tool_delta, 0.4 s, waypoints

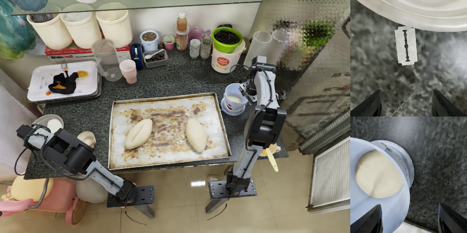R 348 810 586, 11 98 18, 49 10 -87, 53. L -574 920 362, -19 96 18, 66 -1 75, 46. Camera 964, -1 86 51, 100 1 0

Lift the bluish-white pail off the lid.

R499498527500500500499 L521497523500483500499
